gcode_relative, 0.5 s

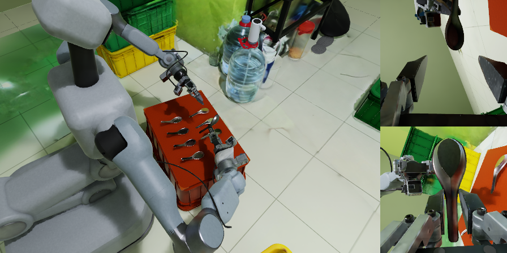R 409 -123 412, 31 95 -3, 37 -15 -92, 18. L 441 -6 463, 6 -97 -24, 33 25 -91, 58. Camera -52 -659 1318, 33 51 -79, 84 -55 0

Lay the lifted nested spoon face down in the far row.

T1 G91 G1 X17.6 Y-14.4 Z-37.6 A-29.4 B2.5 C-11.0 S4.2
T2 G91 G1 X-0.7 Y63.3 Z-7.5 A19.1 B15.3 C21.9 S57.9
